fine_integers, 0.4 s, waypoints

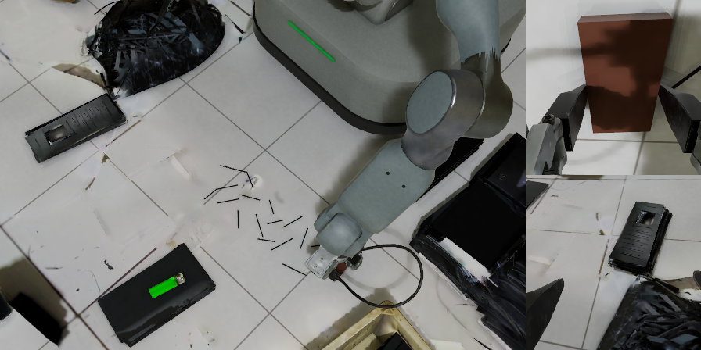R 299 -330 233, 78 23 -58, 27 -96 -2, 101. L 300 394 15, -25 -2 -97, 9 -100 -1, 56. Camera 787 575 1288, -34 -32 -88, -73 68 4
29872,-32956,23324,-26532,-3432,-13578,10140,29981,39367,1526,31079,1417,-3981,5636

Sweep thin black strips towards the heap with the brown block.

29872,-32956,23324,-26532,-3432,-13578,10140,30737,34157,1727,31140,1615,-2776,5458
